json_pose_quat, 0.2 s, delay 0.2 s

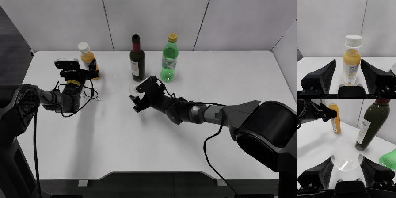R 401 74 74, 62 59 -52, 69 -72 1, 68. L 517 297 118, 98 -3 -20, -2 -100 2, 72. Camera 22 36 683, 50 0 -87, 1 -100 0
{"right": {"position": [0.401, 0.074, 0.074], "rotation": [0.181, -0.808, -0.328, -0.455], "gripper": 0.068}, "left": {"position": [0.517, 0.297, 0.118], "rotation": [0.016, 0.773, -0.002, 0.634], "gripper": 0.072}}

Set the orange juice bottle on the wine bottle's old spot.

{"right": {"position": [0.401, 0.074, 0.069], "rotation": [0.180, -0.808, -0.327, -0.455], "gripper": 0.058}, "left": {"position": [0.532, 0.291, 0.099], "rotation": [0.012, 0.791, -0.010, 0.612], "gripper": 0.099}}
